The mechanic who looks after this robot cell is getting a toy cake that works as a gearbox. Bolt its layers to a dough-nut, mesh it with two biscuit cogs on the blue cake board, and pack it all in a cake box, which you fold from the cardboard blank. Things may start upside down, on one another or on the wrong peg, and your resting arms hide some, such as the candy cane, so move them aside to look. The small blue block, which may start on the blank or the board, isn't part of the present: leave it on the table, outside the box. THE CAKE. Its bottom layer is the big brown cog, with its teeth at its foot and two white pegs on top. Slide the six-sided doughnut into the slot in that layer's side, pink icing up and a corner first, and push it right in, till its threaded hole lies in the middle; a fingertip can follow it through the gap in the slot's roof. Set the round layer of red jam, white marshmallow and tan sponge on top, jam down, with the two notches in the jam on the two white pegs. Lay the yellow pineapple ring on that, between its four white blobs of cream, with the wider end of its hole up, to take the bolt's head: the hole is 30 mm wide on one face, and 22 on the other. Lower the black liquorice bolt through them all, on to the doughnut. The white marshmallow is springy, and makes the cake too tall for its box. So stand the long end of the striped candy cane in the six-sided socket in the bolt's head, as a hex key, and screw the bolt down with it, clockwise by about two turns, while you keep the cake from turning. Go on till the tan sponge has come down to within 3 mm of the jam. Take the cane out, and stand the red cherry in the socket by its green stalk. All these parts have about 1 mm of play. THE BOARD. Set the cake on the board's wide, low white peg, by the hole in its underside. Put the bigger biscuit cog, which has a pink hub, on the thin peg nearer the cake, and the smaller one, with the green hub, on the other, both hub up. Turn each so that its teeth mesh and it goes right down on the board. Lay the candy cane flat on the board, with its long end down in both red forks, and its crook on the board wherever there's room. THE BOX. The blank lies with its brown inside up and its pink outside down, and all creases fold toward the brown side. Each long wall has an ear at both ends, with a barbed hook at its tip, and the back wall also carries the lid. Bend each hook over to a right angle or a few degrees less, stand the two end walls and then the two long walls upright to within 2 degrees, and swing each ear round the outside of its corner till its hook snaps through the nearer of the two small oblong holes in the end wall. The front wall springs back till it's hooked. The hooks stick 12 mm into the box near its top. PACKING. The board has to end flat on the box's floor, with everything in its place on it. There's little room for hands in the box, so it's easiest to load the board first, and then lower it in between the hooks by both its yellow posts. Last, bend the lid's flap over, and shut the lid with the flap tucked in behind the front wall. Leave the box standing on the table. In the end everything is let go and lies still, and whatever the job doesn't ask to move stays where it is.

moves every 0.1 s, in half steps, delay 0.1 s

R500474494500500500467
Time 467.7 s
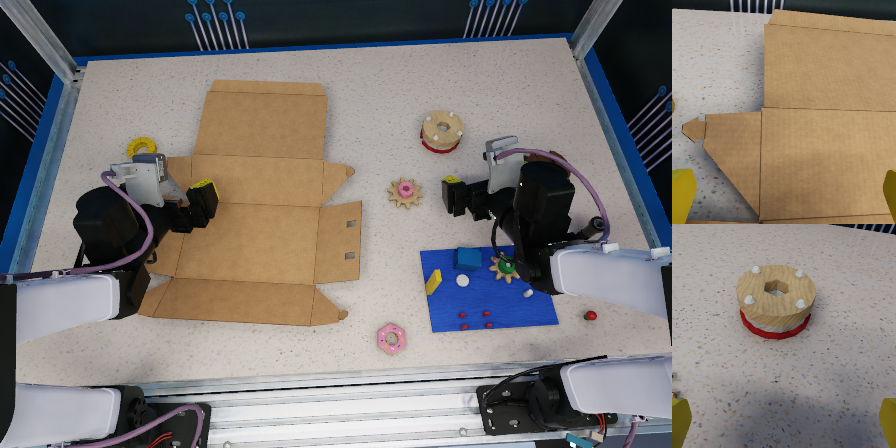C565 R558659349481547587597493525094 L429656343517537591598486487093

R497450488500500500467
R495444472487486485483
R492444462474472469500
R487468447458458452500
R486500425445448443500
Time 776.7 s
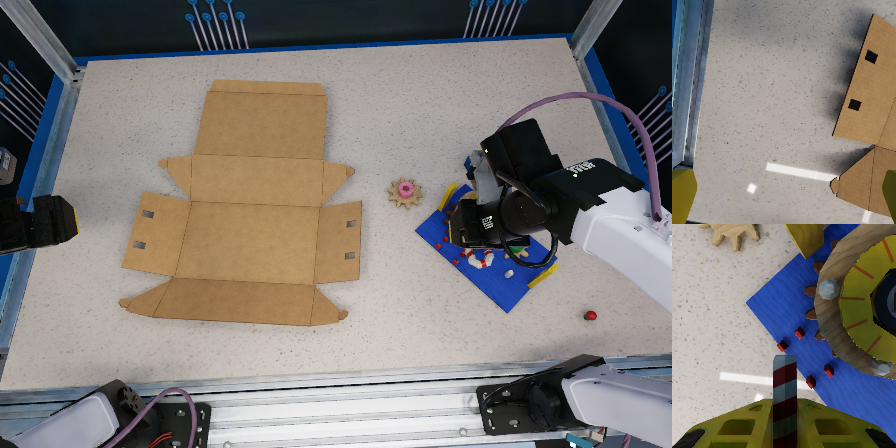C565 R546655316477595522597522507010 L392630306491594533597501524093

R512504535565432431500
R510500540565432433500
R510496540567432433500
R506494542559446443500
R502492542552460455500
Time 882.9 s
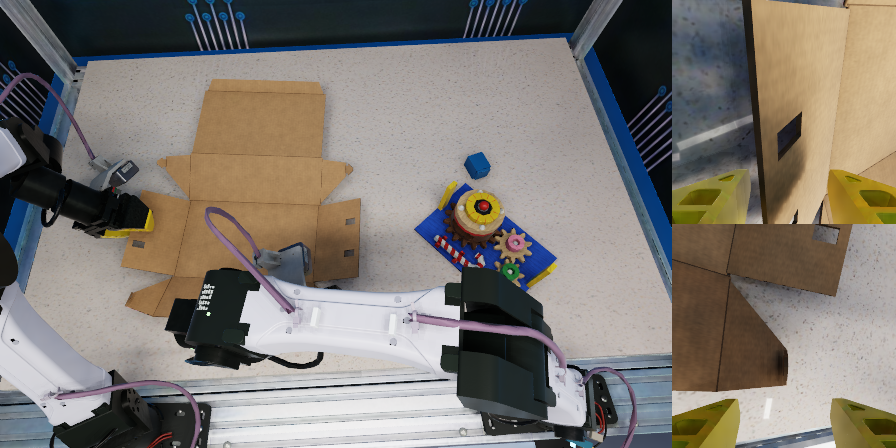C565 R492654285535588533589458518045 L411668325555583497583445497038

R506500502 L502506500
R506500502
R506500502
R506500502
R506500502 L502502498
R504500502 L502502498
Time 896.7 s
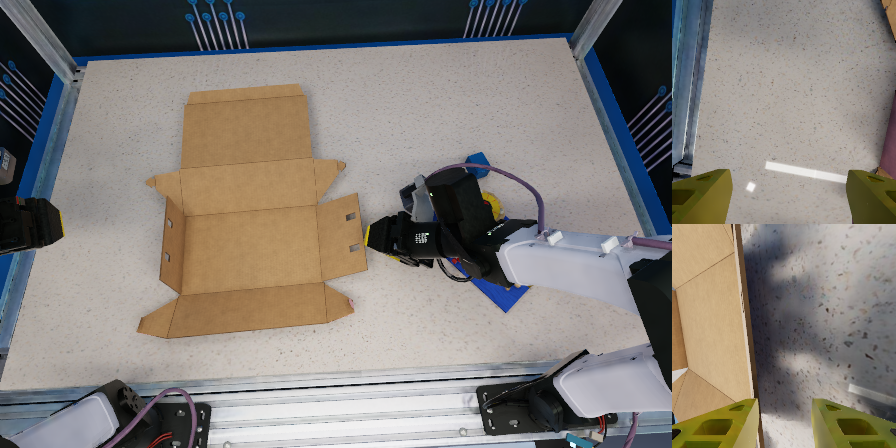C565 R510667318426564521565576498026 L392630306492594532597500524057

R478450539529500517500
R485468527519500511500
R493484514510500505500
R493484514510500505500
R493484514510500505500
R493482516510500505500
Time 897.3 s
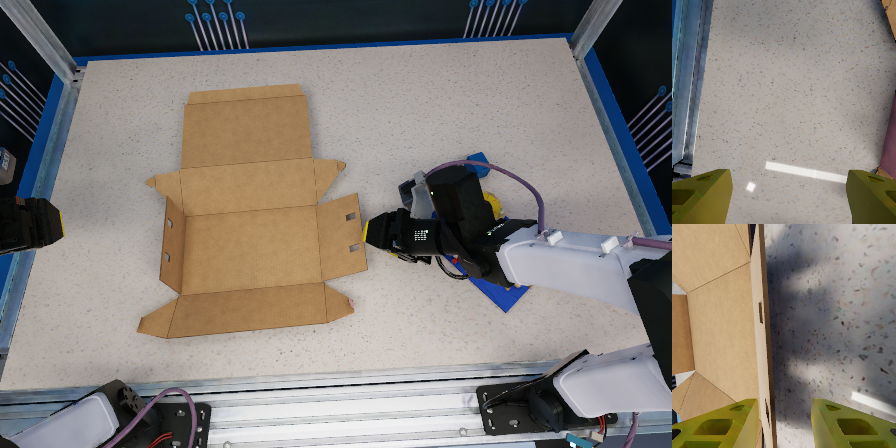C565 R509665319425562524564577501026 L392630306491594532597500524057

R493482516510500505500
R491482516510500505500
R491480516512500507500
R491480518512500507500
R491480518512500507500
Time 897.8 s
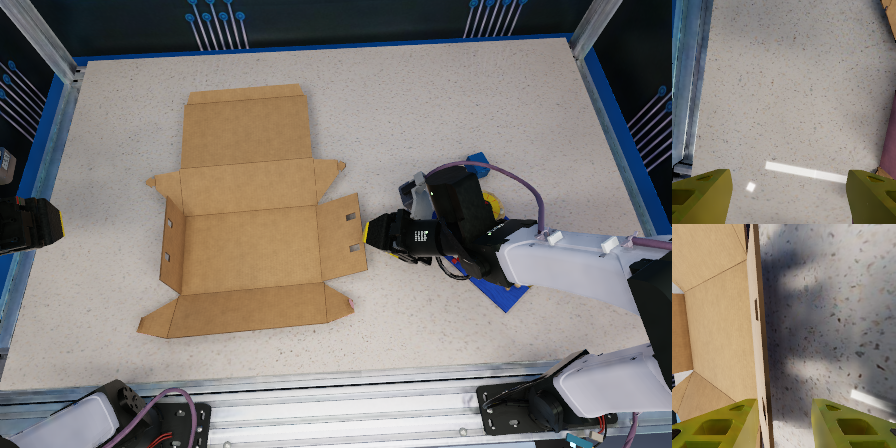C565 R509666319425562523564577501026 L392630306491594532597500524057

R491480518512500507500
R491480518512500507500
R491480518512500507500
R491480518512500507500
R491480516510500507500
R491482512510500505500
R492488508506498504500
R494490508506500504500
R496492508
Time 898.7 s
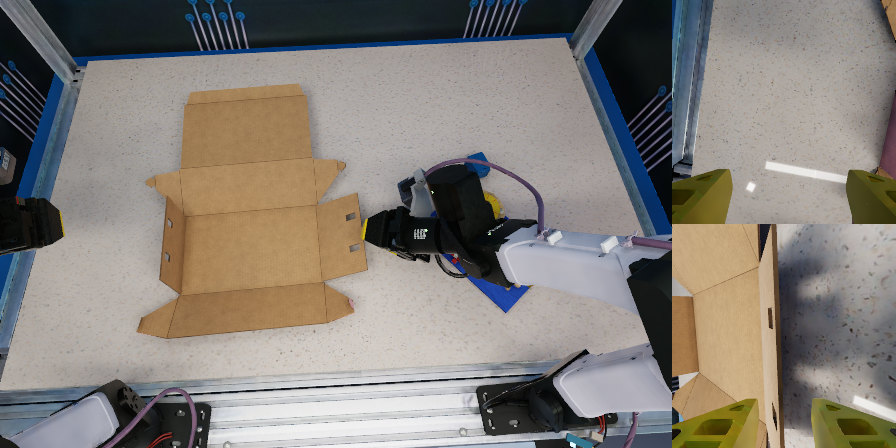C565 R508664320424560525562578503026 L392630306491594532597500524057

R496490508
R498492506
R498494504
R498494504
R498494504
R498494504
R496494504
R498494504
R498496504
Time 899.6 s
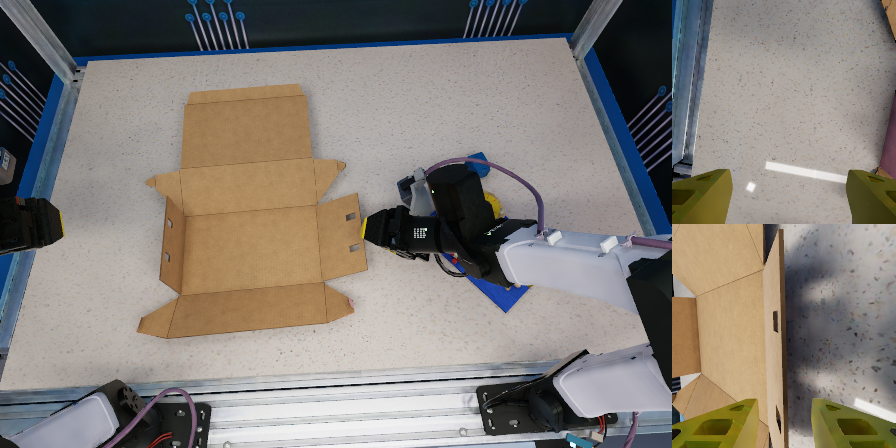C565 R508664321423559526562579504026 L392630306491594532597500524057

R500496504
R498496502
R494500506502498502500
R490502508500498506500
R491504510500498506500
R490496508502498506500
R492490508504498506500
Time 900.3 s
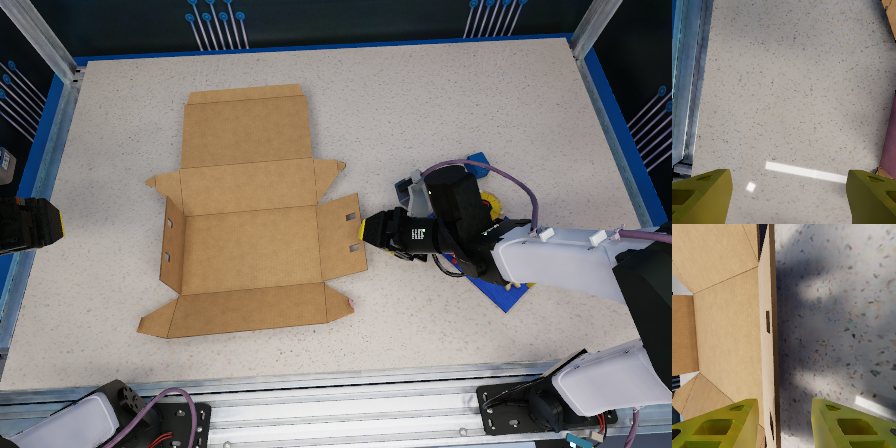C565 R507666320423559524561579504026 L392630306491594532597500524057

R492488508504500506500
R494490508
R496492508
R496492506
R498494506
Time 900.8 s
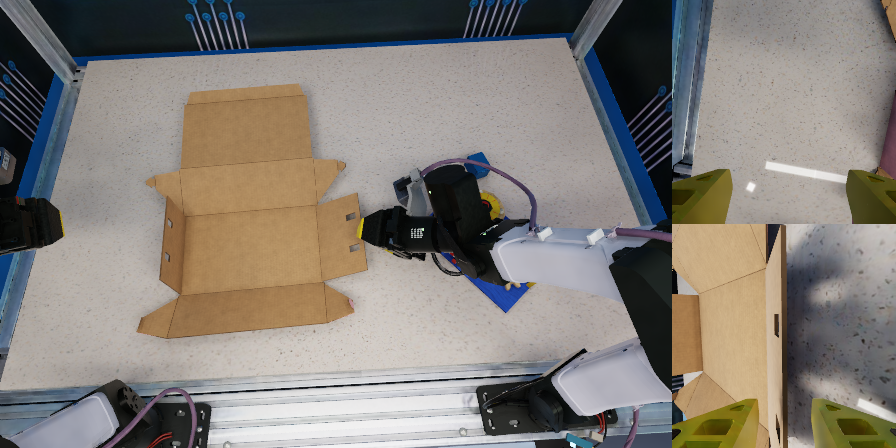C565 R507665321422557524560580505026 L392630306491594532597500524057

R498494506
R498494506
R498494506
R498494506
R498494506
R498496506
R500498504
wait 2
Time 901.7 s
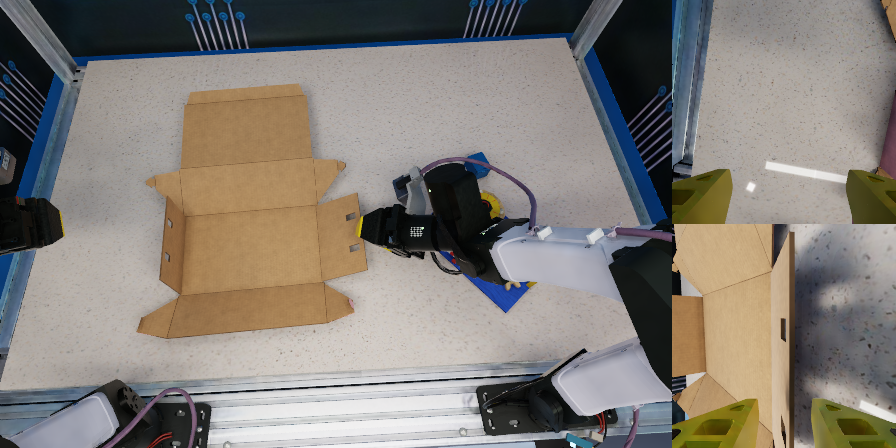C565 R506664321421556524559580506026 L392630306491594532597500524057

hold
R492508504
R484512507
R478516507
R482508507
R482504505
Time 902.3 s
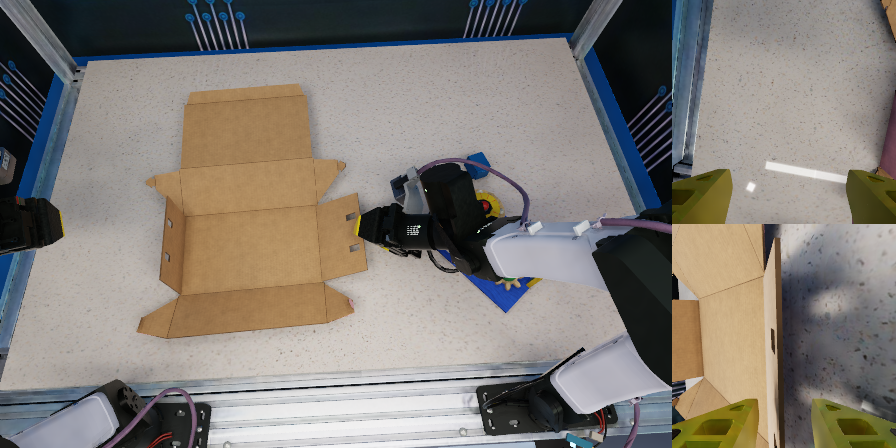C565 R505667323421556524559581504026 L392630306491594533597500524057

R482504505
R480508505
R480512505
R482512505
R486508505
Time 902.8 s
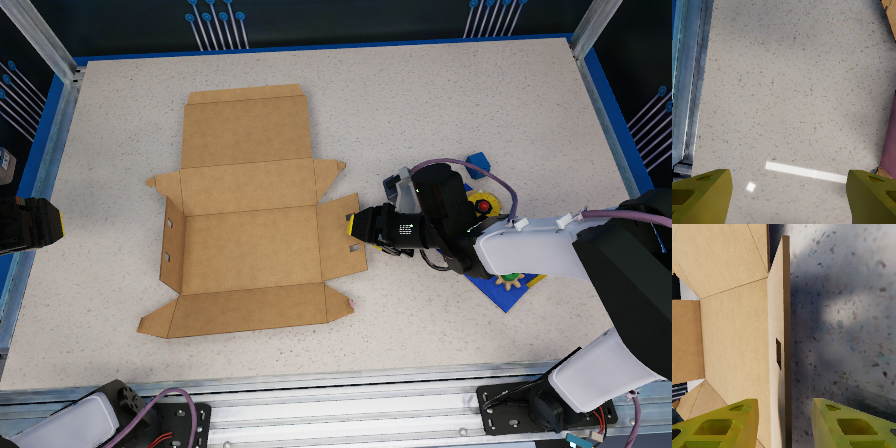C565 R502668323420555523558581505026 L392630306491594533597500524057

R492506504504502496500
R494504504504502496500
R496504504504502496500
R498506502504502496500
R498506500504502496500
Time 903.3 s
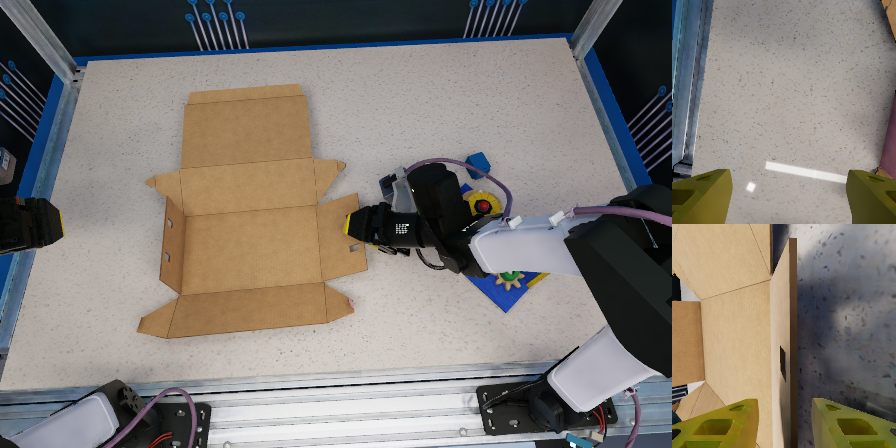C565 R501668324420555523557582505026 L392630306491594533597500524057

R498506500504502496500
R498506500502502496500
R500506500502502494500
R500508498502502494500
R500508500502502494500
R500508498502502494500
R500508498502502494500
R500508498502502494500
R500508498502502494500
R500508498502502494500
R500508498
R502506498
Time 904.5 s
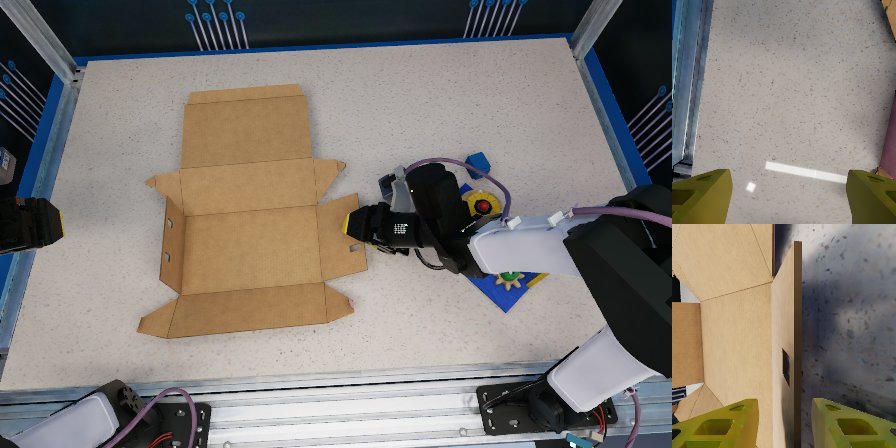C565 R501668324420555524558581506026 L392630306491594533597500524057

R502506498
R502504498
R502504498
R502504498
R502504498
R502504498
R502504498
R502504496
R502504498500500498483
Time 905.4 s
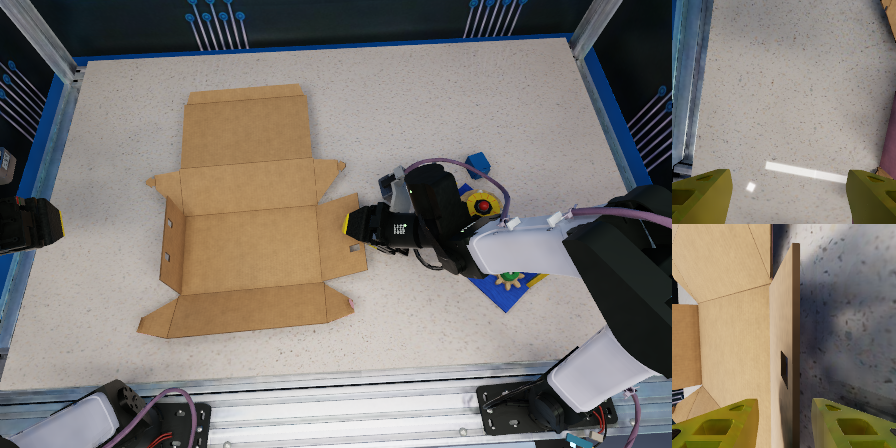C565 R501668324421556525559581506026 L392630306491594533597500524057

R502504498500500498483
R502504496500500498491
R502504496
R502504496
R500504496
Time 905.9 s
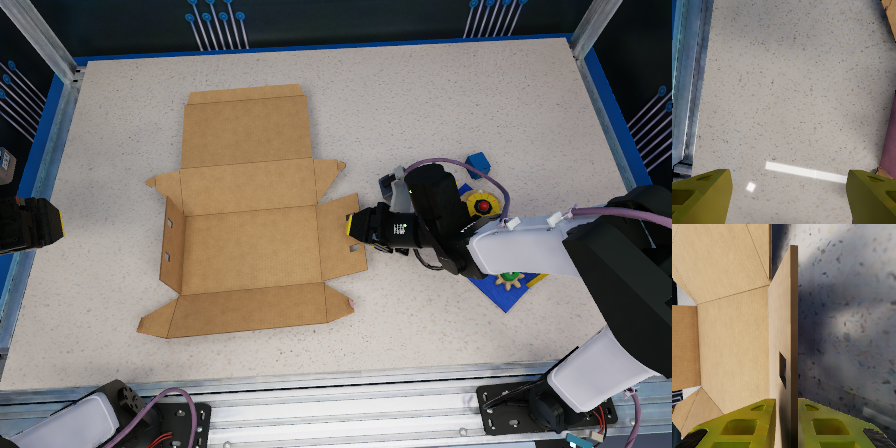C565 R501668325421556526559581506009 L392630306491594533597500524057

R506498492501500484500
R509492490502500470500
R513486487504500458500
R521480485505502450500
R527488481505502444500
R535496480505504440500
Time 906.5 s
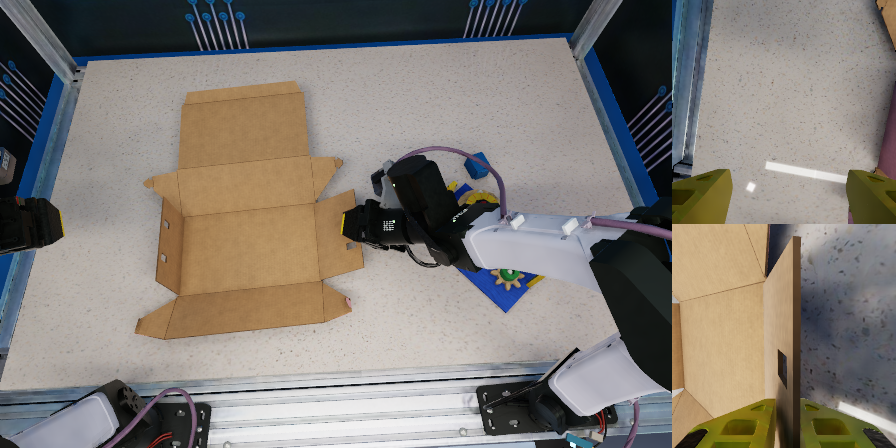C565 R499665324431567526571570507009 L392630306491594533597500524057

R541502478505504436500
R545504478505504434500
R549502477505504434500
R553504479505504432500
R555510479503504432500
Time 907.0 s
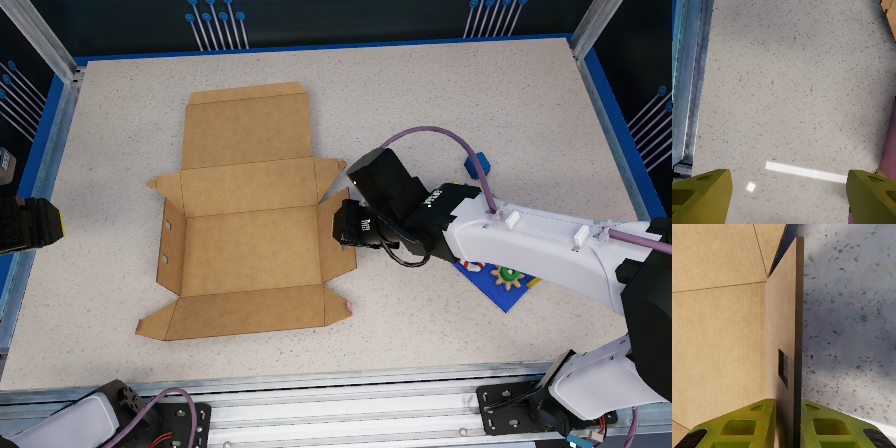C565 R498661322453583530588547509009 L392630306491594533597500524057

R555518477501504432500
R557528477499506432500
R557528475499506434500
R557524475499508434500
R557518477499508434500
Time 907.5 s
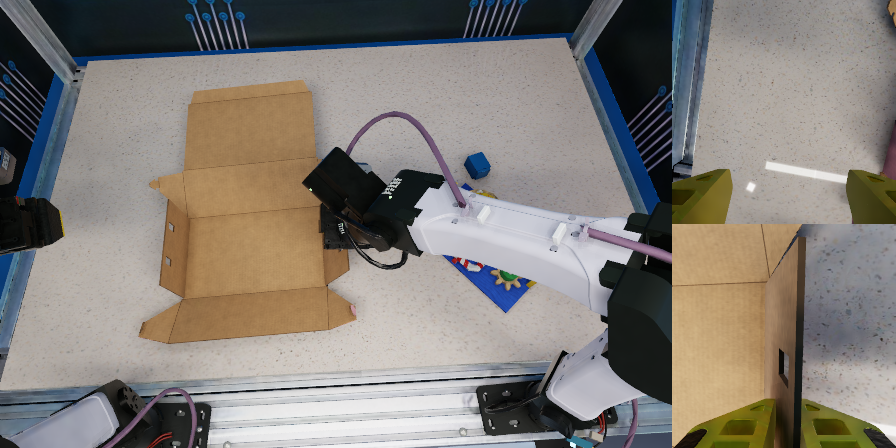C565 R497658320473590534596525510009 L392630306491594533597500524057

R555516477499508434500
R559516477501506434500
R561516475501506434500
R563516475501506432500
R563514475500506430500
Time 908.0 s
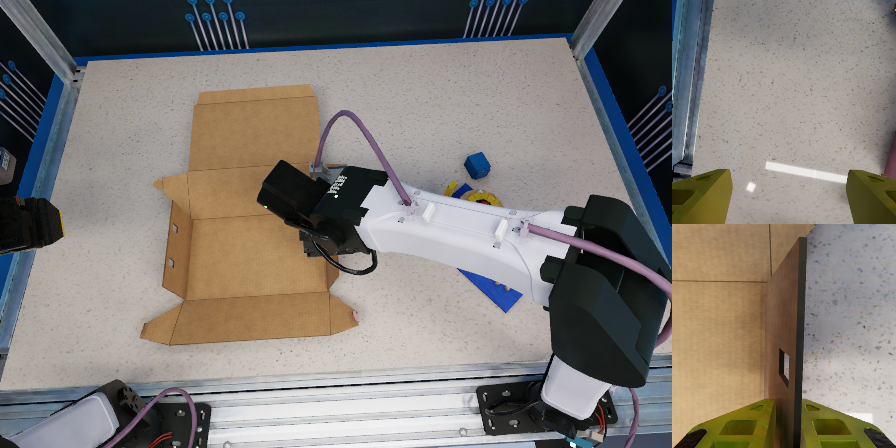C565 R495658318498593536600498509009 L392630306491594533597500524057

R563512475500506430500
R567510479499504440500
R571506482498504452500
R571502486498502460500
R566500491498502466500
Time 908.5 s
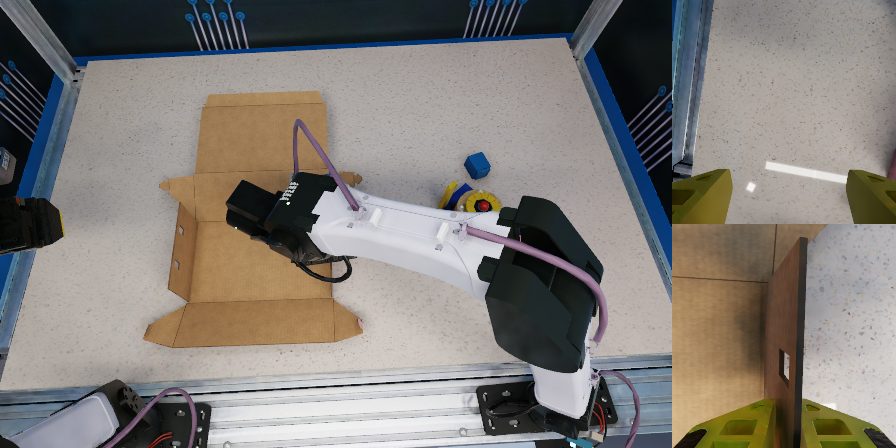C565 R495660316516592536598480506009 L392630306491594533597500524057

R558500493498502468500
R554502493498502470500
R554502493501500472500
R552504495501500472500
R552504495501500472500
